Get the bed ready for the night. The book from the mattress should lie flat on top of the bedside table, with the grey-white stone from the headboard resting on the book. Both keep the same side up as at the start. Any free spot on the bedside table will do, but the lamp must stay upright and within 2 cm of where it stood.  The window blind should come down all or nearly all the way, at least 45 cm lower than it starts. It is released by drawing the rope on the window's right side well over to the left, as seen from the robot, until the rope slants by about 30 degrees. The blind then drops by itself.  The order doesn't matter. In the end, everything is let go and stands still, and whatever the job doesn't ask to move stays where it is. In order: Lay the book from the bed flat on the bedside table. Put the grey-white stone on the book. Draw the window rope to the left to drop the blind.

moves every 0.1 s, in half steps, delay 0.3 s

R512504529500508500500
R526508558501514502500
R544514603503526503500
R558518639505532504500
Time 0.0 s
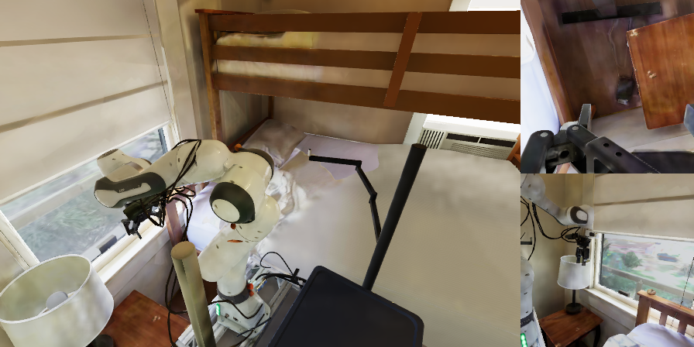C532 R392677417518598500435511424088e488586371

R565522656505536506500
R565524662505538506500
R565524662505536506500
R563526662505536504500
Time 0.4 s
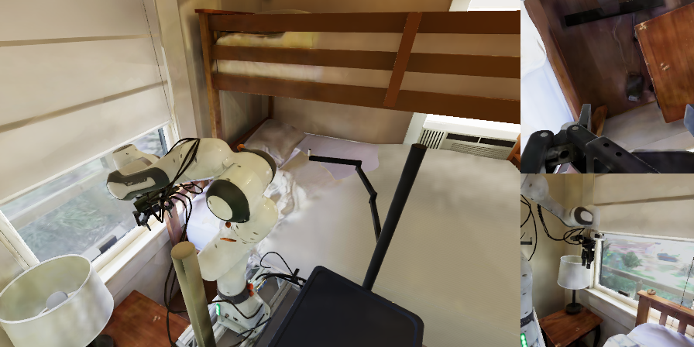C532 R400679434516599498424511435088e486586372

R563524662505536504500
R563522664505536504500
R562520667505536504500
R563522668503536503500
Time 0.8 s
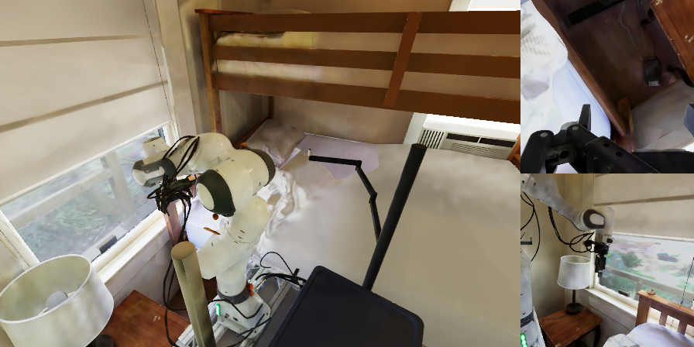C532 R411683457513599497412510453088e482584376

R567524669504536501500
R569526670504536501500
R571530670504536501500
R573532671504536501500
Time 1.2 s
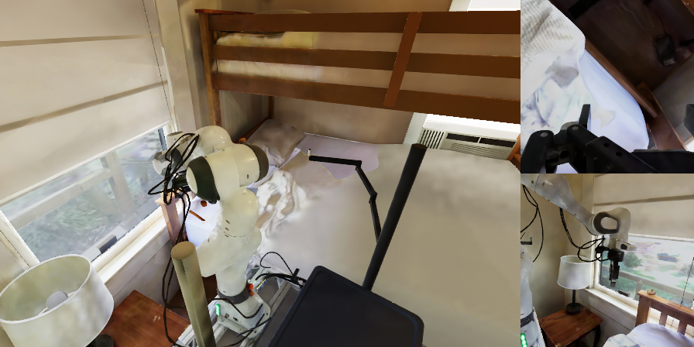C532 R420686476509599496405508469088e476583383

R576534670504538501500
R574534667503538503500
R573536665503540505495
R573538665503540505495
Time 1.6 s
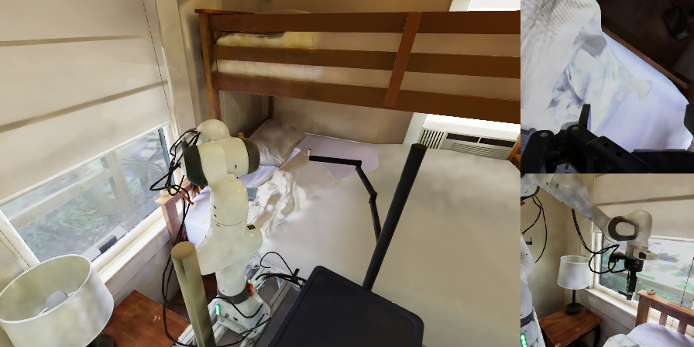C532 R434691502508600497401507490088e469584399

R577540666505540506494
R578542668505540506500
R578544668505540506500
R580544669505538506500
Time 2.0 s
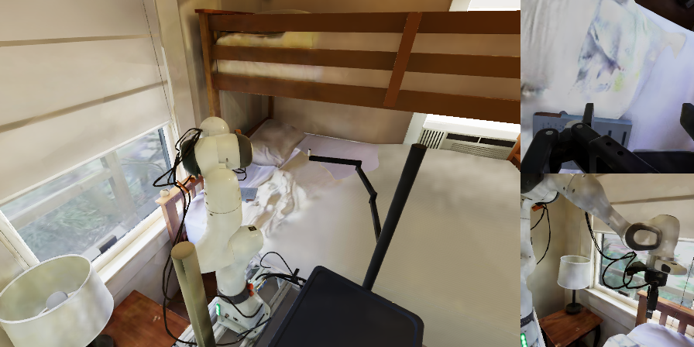C532 R446696521506600497400506508083e464587413

R581544667503538505500
R579544665503538505500
R567536642501534504500
R553530621499528504500
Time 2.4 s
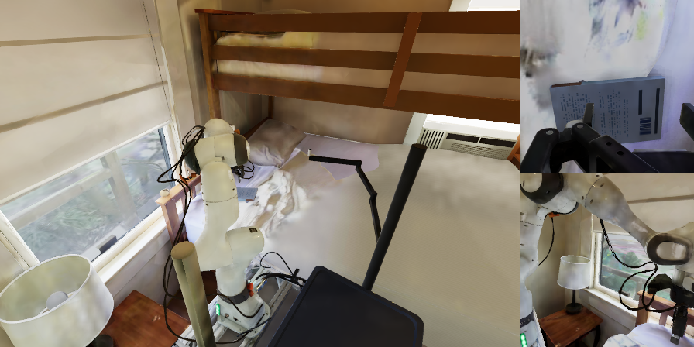C532 R459702542503600499404503527083e461595430

R527516582497520503500
R508506550497512503500
R494498527497508503500
R490492514497504503500
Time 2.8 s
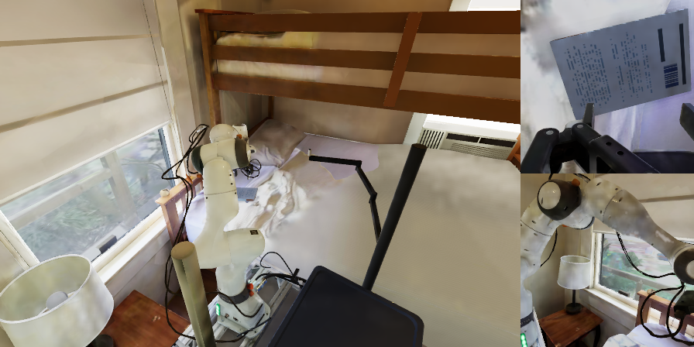C532 R472708562501600501409501543083e462607445

R491490508
R493492504
R493494504497504503500
R495496503497504503500
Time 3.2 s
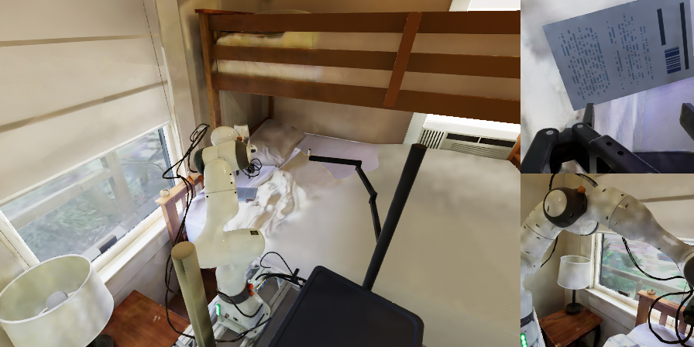C532 R472709565501600501410501544083e462611449

R495496503497504503500
R495496503497504503500
R495496503497504503500
R495496503497504503500
R497496503
R499498504
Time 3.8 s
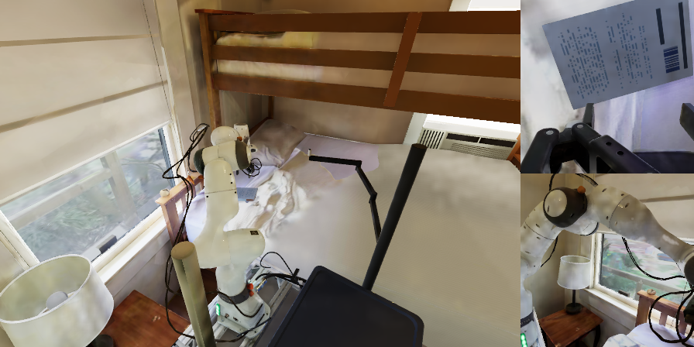C532 R472708565501600501410501544083e462611449

hold
hold
hold
hold
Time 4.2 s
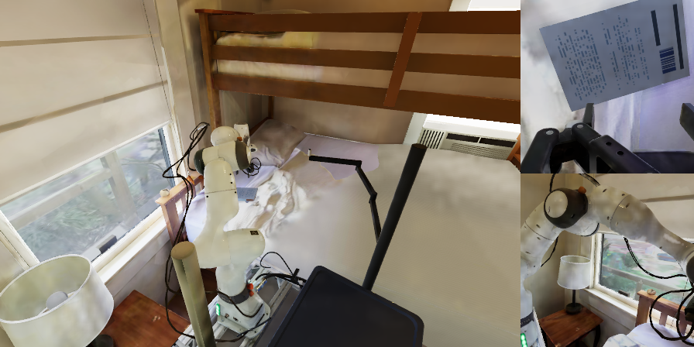C532 R471708565500600500411500545083e462612450

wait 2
R506524514502490494500
R512550529503482490500
R511550531505480491500
R518564543507474485500
R523572553510468482500
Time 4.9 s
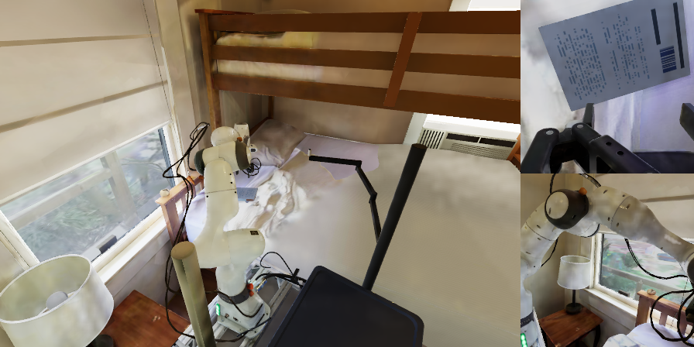C532 R471710566500600499410501544083e462614451

R525576560510464480500
R525584560510466480500
R524588560510466482500
R520570550509472486500
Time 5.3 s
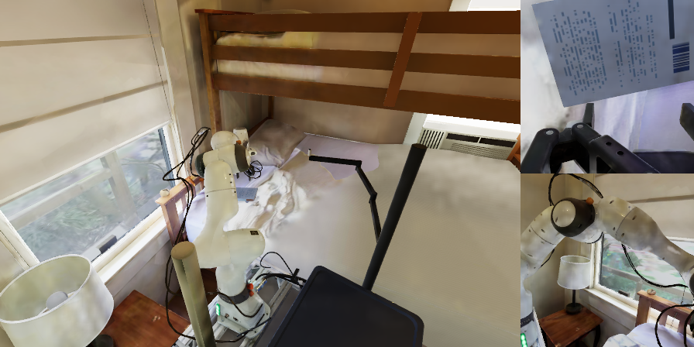C532 R473720570506600501406505534083e461620455

R515568538507478490500
R511568531507484492500
R505552512508488494500
R501538496506490495500
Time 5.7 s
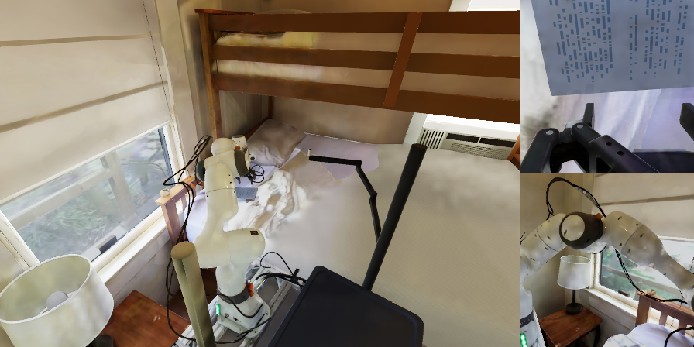C532 R475731575511599503404510525083e460627460

R501518471503500497500
R503502451499512498500
R501494427494526500500
R499486408489536501500
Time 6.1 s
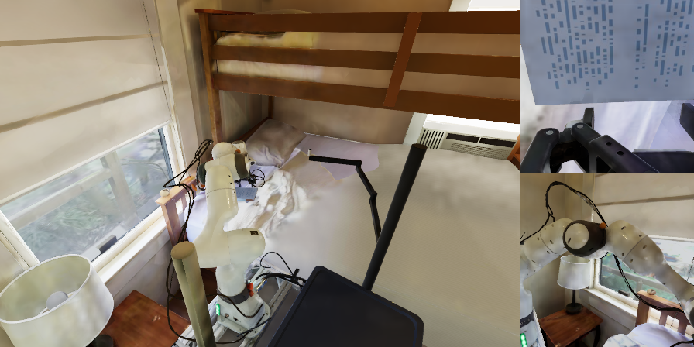C532 R476740575512599503403511523083e459631462

R493482387489542501500
R486480374489546501500
R484482395494532500500
R475482390495532503500
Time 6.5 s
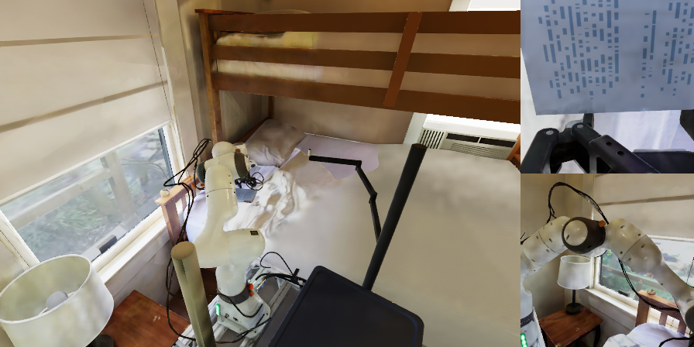C532 R477741568512599498408512538083e459628460

R468486373494538505500
R472492387494530505500
R465492389497528503500
R459492389501532502500
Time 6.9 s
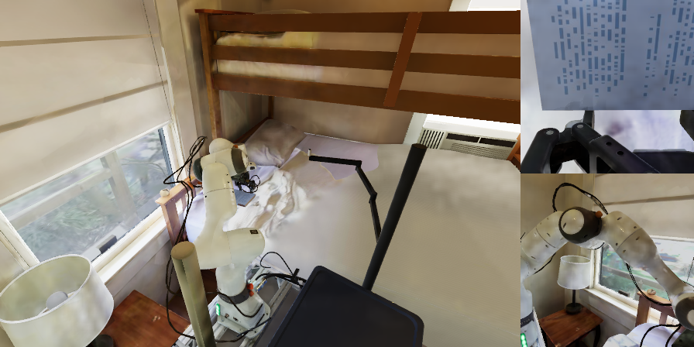C532 R475739559512599494417513554082e457621456

R465492410504524501500
R456494405503524503500
R449496401505528504500
R458496418505522504500
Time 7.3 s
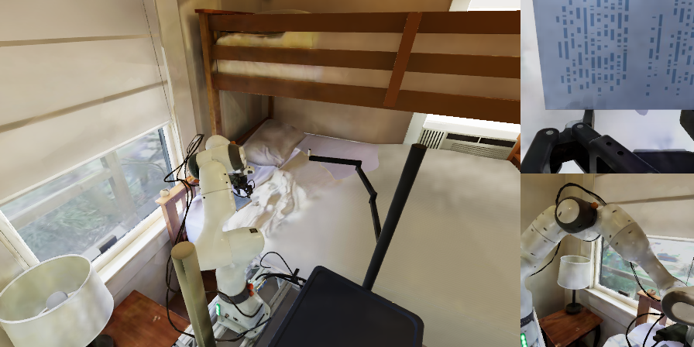C532 R472739547510599490426514566083e455615450

R449498413509522505500
R442500409510524507500
R453498421510518507500
R443504413514518510500
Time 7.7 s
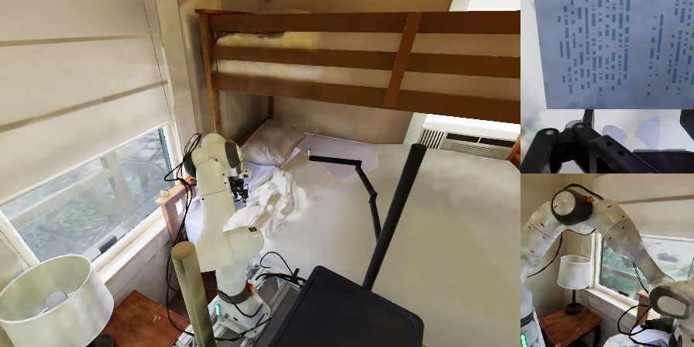C532 R466739539508599489435514575083e453609445

R436508409519520514500
R447508419515516511500
R439510412515514511500
R430504416516514509500
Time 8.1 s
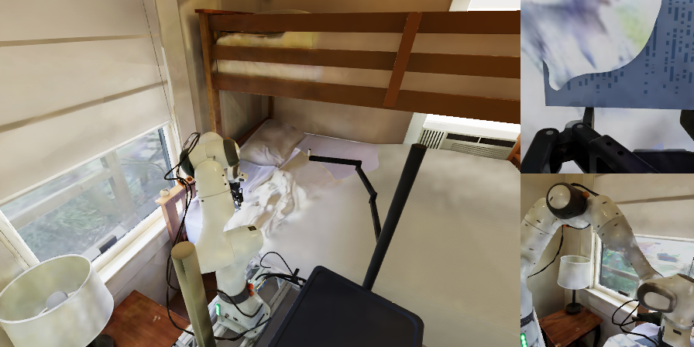C532 R460738533505600494442508581083e452605440

R439502425512510508500
R437504424505510504500
R440506429499508502500
R443506434498508499500
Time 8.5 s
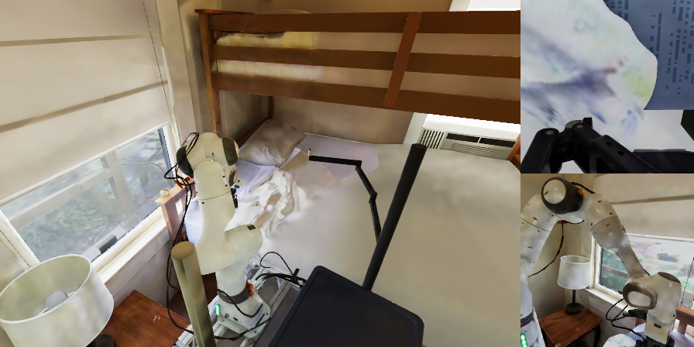C532 R453740526501600500450500587083e451601435

R452506444
R461500450
R467496456502500501500
R469496457
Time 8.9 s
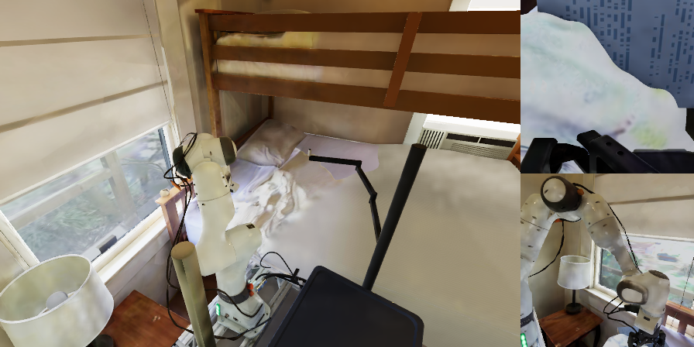C532 R445742519500600499456501590083e449599432

R469496457
R471496458502498501500
R471496458
R471496458
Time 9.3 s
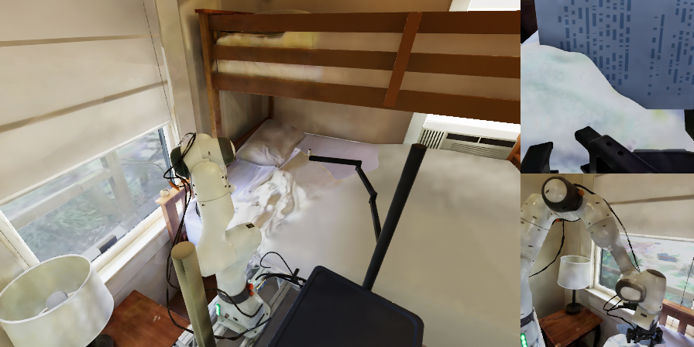C532 R442742518500600499458501591083e448599431

R475496459502498501500
R480496463
R486496464
R489496467
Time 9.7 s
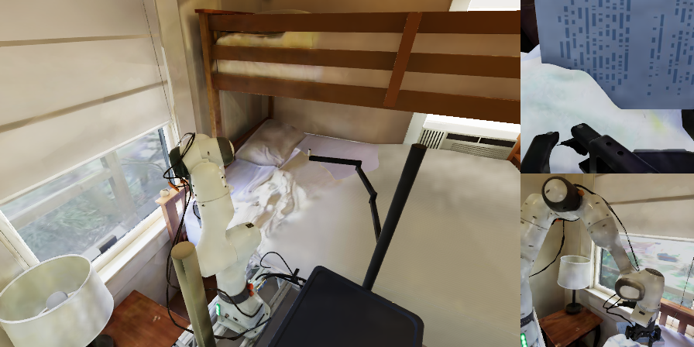C532 R439742516500600498459501591083e448598430

R491496468
R491496468504494499500
R491496468504494499500
R491496468504494499500
R491496468
R491496468
R492496470
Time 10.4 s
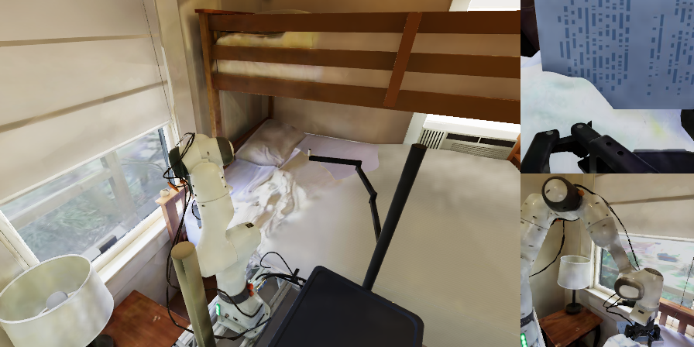C532 R438742516500600499460501591083e447598430

R497496474
R503498484
R505498491
R506500495
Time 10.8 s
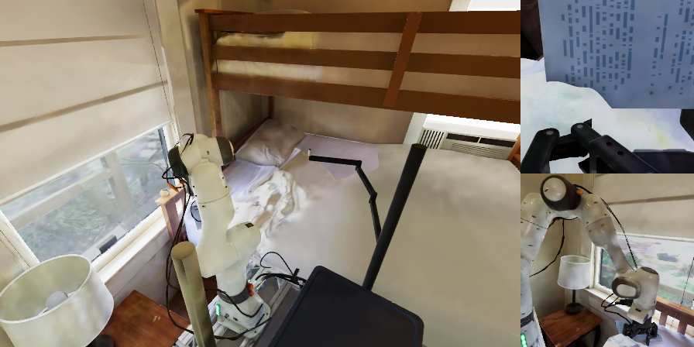C532 R437742513500600500458500591083e448597428

R507502498
R507502498
R507502498
R507502498
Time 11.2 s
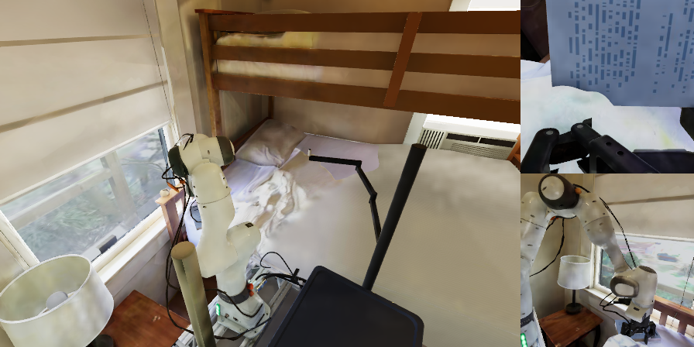C532 R436742512500600500457500590083e448596427

R507502498
R506502500
R506502500
R504500501
R504500501
R503500503
R503500503
R505470504506488495500
R505440504509472490500
R497420495512456481494
R486410483515444473494
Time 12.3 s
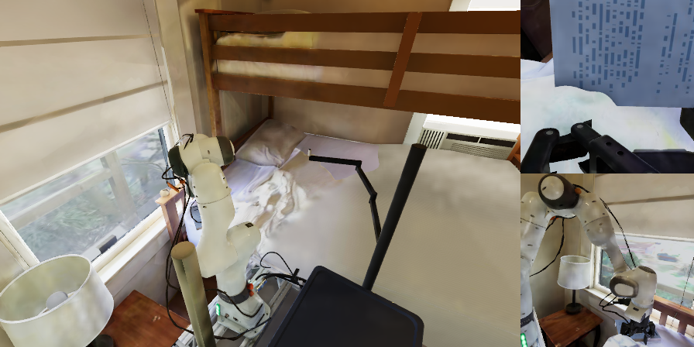C532 R437742512501600500456500590083e449596426

R471428464511440464494
R463450451505438456500
R460468446503440451495
R463476451502440446500
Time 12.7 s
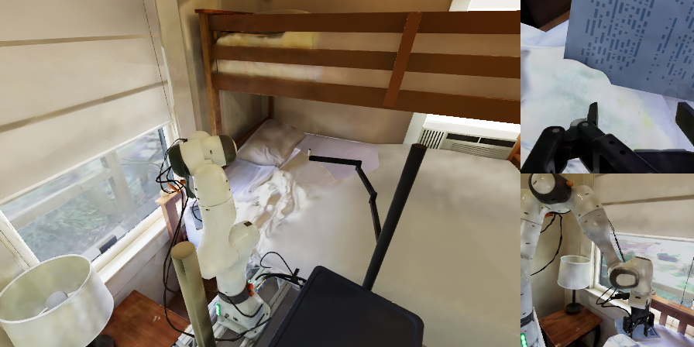C532 R434730512513599511433500574076e451591419

R467476458502442444495
R469474463505442443500
R467470465505442443500
R464468466505442443500
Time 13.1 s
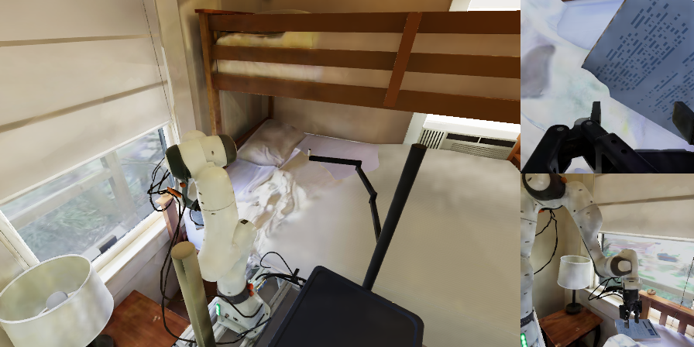C532 R425726503531592522414518548071e451589412

R464466468505442443495
R464466468507440442495
R463468470507440442494
R463468470506440439500
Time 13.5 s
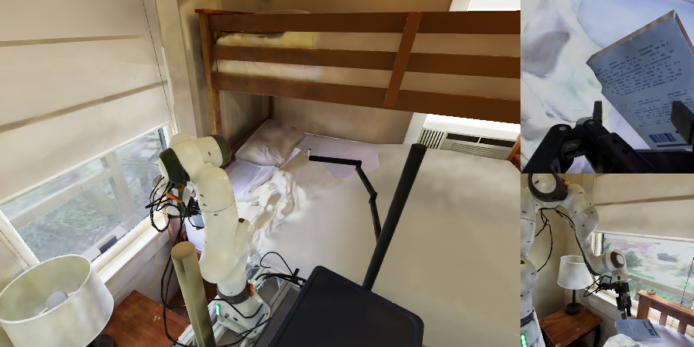C532 R419724497544582536410538523068e448589409

R466478473507444435500
R469488478508448431500
R477506487510458432500
R481520494512466435500
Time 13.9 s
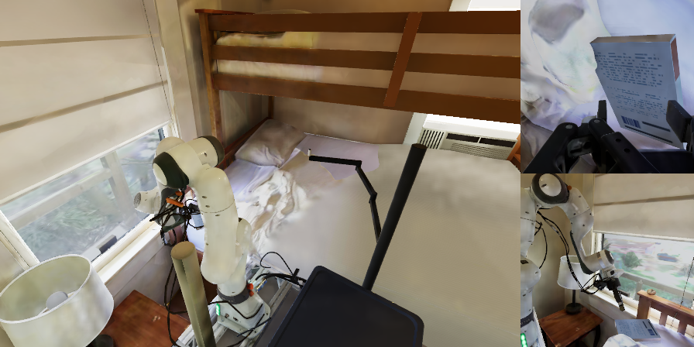C532 R410719490549566557422563495061e443589405

R487532502513476437500
R486538510515480438500
R485546516517486436500
R484552518519490437500
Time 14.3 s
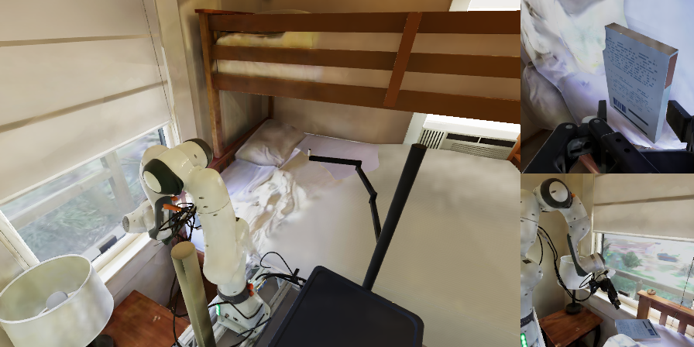C532 R407721484552548571445582485061e434593403

R482558518522492436500
R482562518524492436500
R483562516523494438500
R483562514522494442500
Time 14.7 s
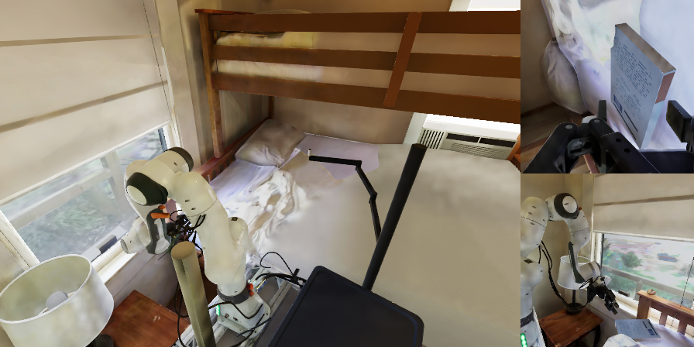C532 R407727483555531577465593488061e421601402

R485544514517498457500
R488526513511502470500
R490510514508504481500
R493498510504506487500
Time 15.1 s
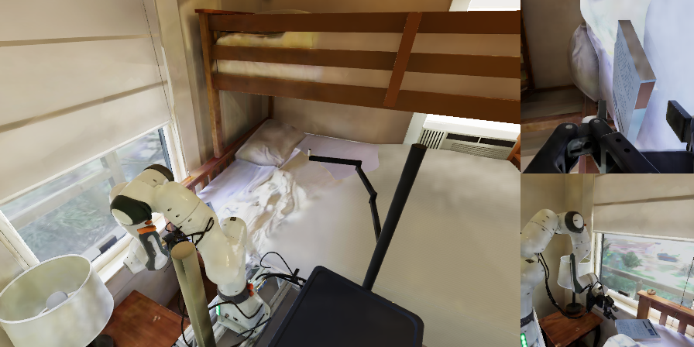C532 R406735483556509582490599496061e405616400

R495494509502506488500
R498494508502506488500
R500496506501506490500
R501496504501506490500
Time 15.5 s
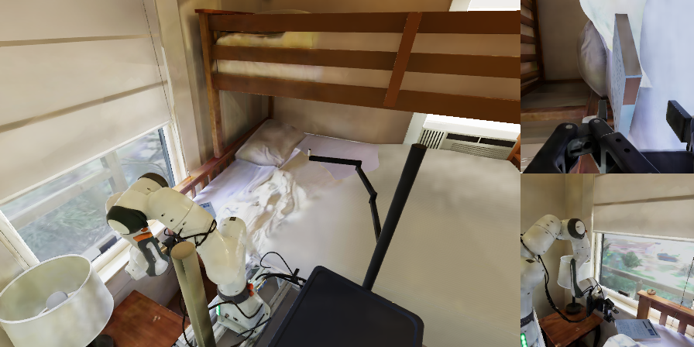C532 R405738484555503584496600499061e400624400

R501496504501506490500
R501496504501506490500
R501496504501506490500
R501496504501506490500
R501498504502506492500
R503502503502506494500
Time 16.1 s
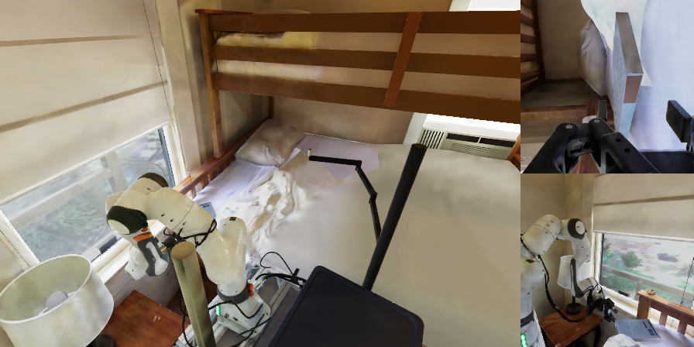C532 R404737485555503584497600499061e400624400

R506506502501506496500
R506506500
R506504500
R506504500
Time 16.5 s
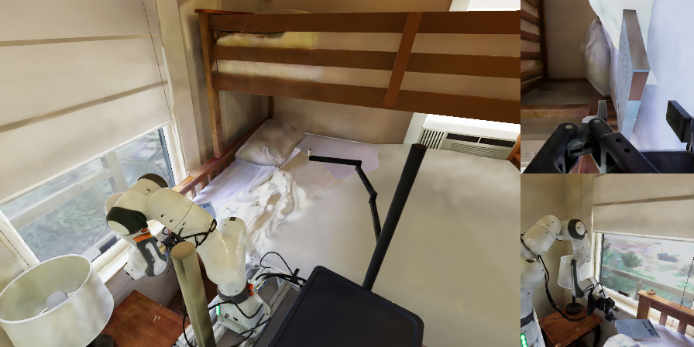C532 R404736485556500583499600500061e400625400

R506504500
R506504500
R519504514
R529504530
R537504543
R540504552
R533508550498498501495
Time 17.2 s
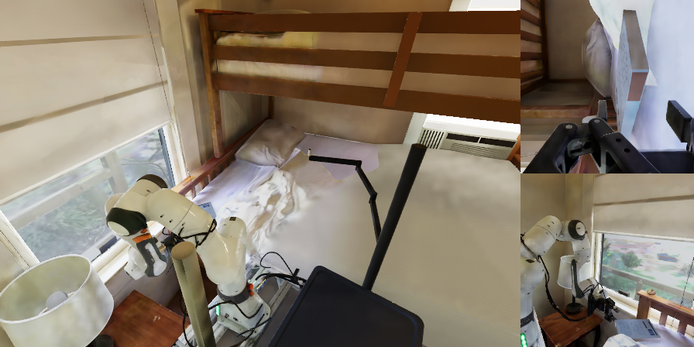C532 R405737486557499582501600500061e400626400

R524510545497496503495
R517512532495494503491
R513514525494494505494
R507514517494494505460
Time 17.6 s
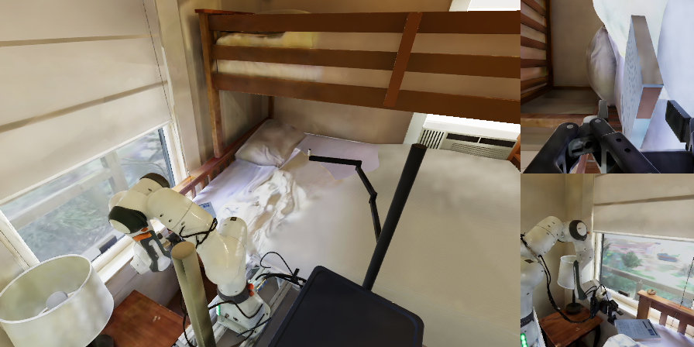C532 R410735492559497581502600502058e400626403

R507514511494494505460
R506512508495494503460
R504512507497494503464
R504510507497494503473
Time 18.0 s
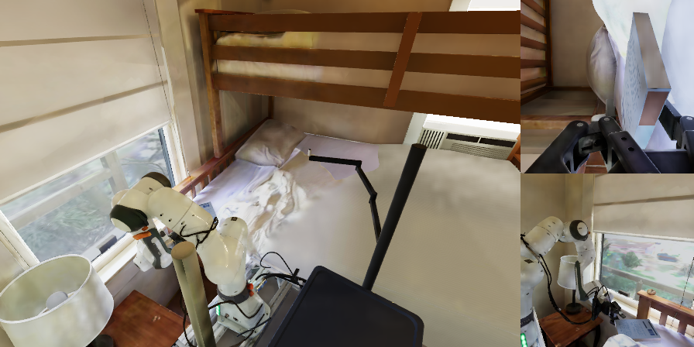C532 R411735495559497580502600502042e400626404

R504508507497494503482
R503504509497494503482
R503504509499494504482
R503504509499494504490
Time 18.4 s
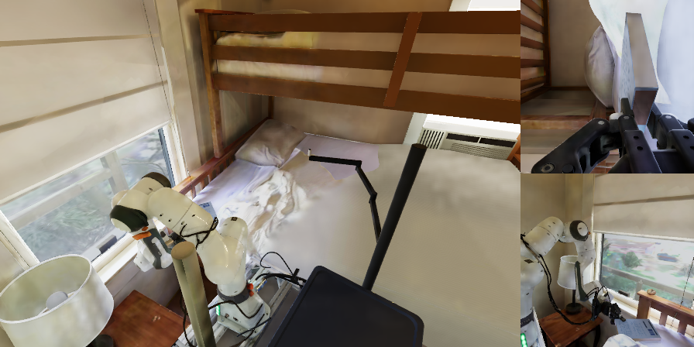C532 R411737495559498581502600501018e400627405

R503504509499494504490
R503504509499494504490
R503504509499494504490
R504504507499496504490
R503504503
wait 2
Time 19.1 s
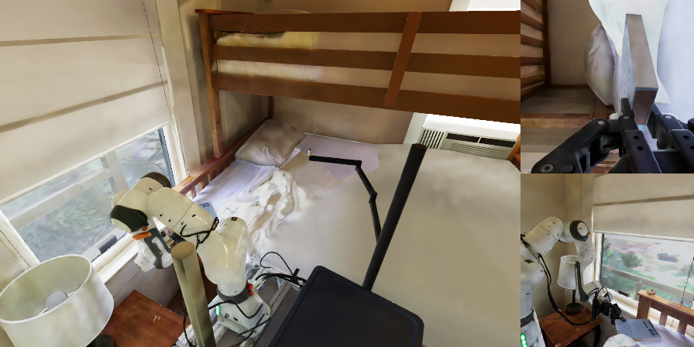C532 R412737495558498581502600501018e400627405

hold
R502470501494504505490
R502436501492508506490
R505404478486522512490
R507378456482534518490
R512392420478548523490
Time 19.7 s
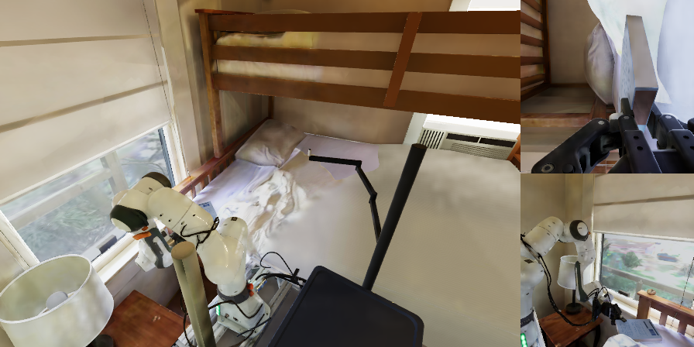C532 R412736496558499582500600501018e402623405

R516412394477556526490
R519436376478560525490
R520454368478560523490
R515468369478560523490
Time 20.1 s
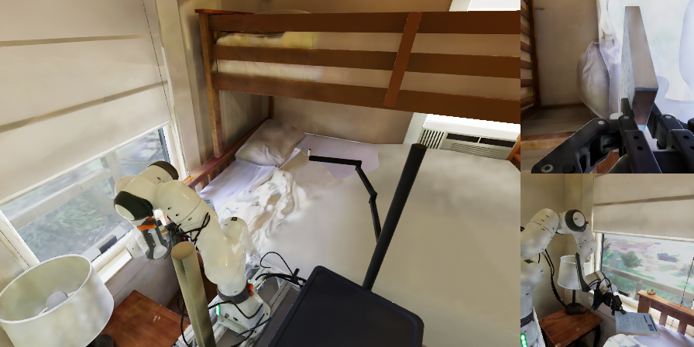C532 R411725492568511572489599495018e409613404

R508476373480562523490
R498488378482562524490
R488496381483564522490
R481510383487564523490
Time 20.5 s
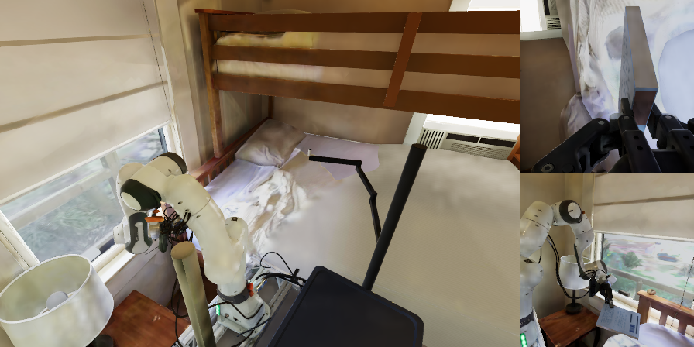C532 R413721474582529549472595491018e417605403

R475522384491566522490
R467542381493566523490
R462554379493566523490
R452568389495566522490
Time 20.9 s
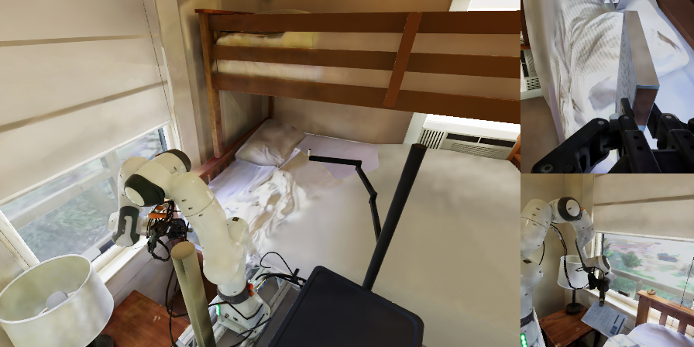C532 R412723458587546518454589497019e420602405

R446580396498566520490
R442586403497568516490
R438588408495568511490
R437586412492570506490
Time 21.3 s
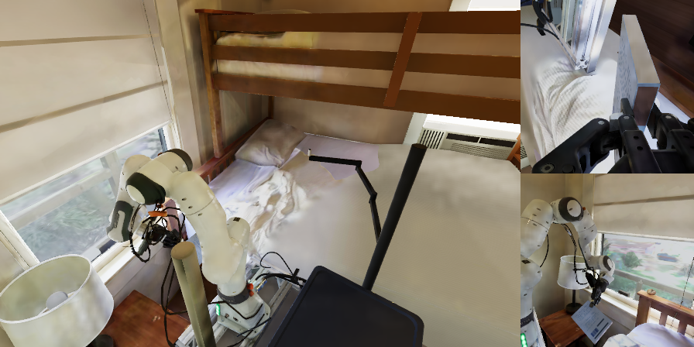C532 R407732442581558489444582512018e419604407

R433586417491570503490
R430584420488570498490
R427582423486568498490
R424580427483568495490
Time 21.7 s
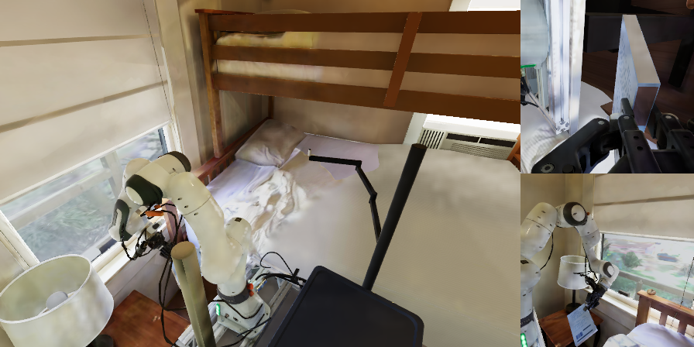C532 R401745430569563463445578530018e416609412

R424578428481568492490
R422574432478568489490
R422574434478568489490
R419572435476568489490
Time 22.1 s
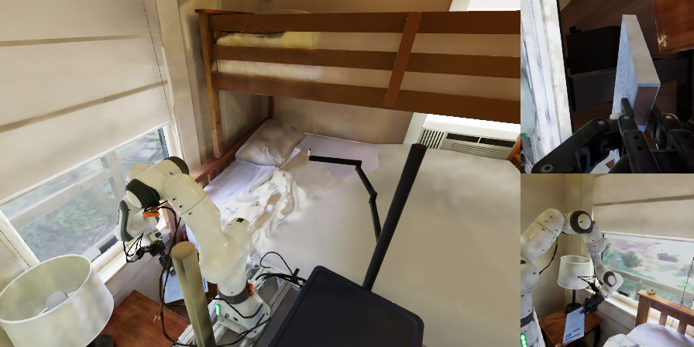C532 R393757421552560440458580543018e411618419

R417570437476568489490
R417570437474568490490
R416572439474566490490
R418578439471564491490
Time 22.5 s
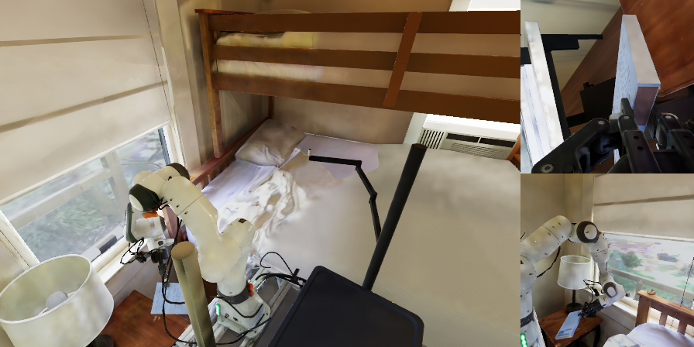C532 R387767415535554423475584547018e408627425

R418584439469562493490
R428582449470550495490
R438578456471538498490
R449562470477526499490
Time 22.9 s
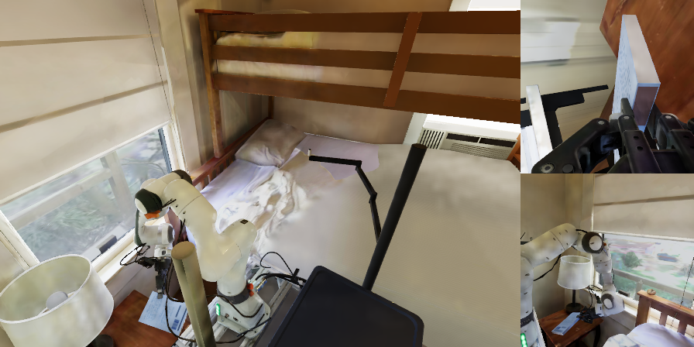C532 R379779408510545411494589544018e407639432

R452548479483516501490
R457536485487512502490
R459530485489508503490
R460516486489508503490
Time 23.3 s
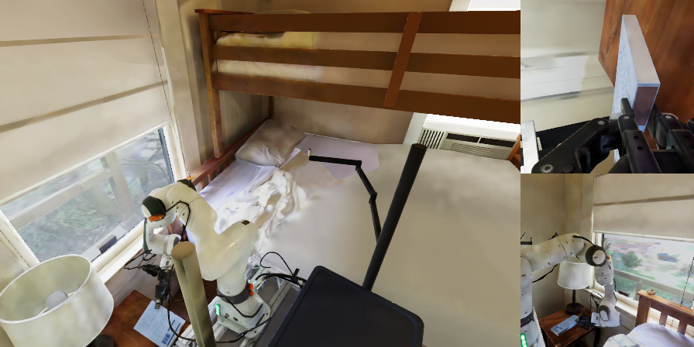C532 R376791403497537407503593537018e407652438

R463506484489508503490
R465496483489508503490
R467492484489508503490
R470490482489508503490
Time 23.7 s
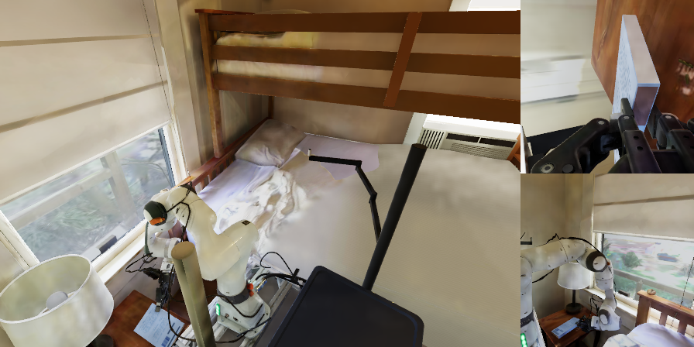C532 R374797403496536407503593536018e407659439

R470490482489508503490
R470490482489508503490
R470490482489508503490
R470490482489508503490
R475492486491506501490
R485492489491504501490
R493492496494502500490
